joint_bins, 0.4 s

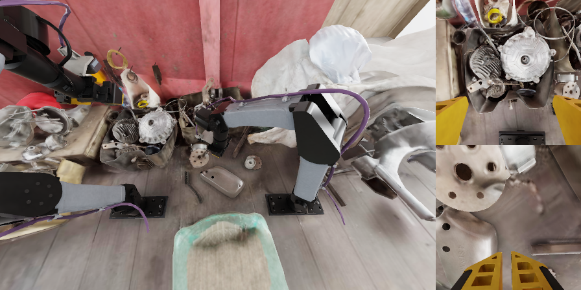R joints 53 111 80 -55 -1 -6, 219 -12 92, 2 6 -100, 86 -51 -1, 5. L joints 12 77 97 -83 5 11, 272 356 349, 47 1 -88, 0 -100 -1, 93. Camera -81 -7 618, 54 0 -84, -2 -100 -1

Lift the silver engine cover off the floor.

128 132 122 138 128 128 13 128 128 128 128 128 128 255
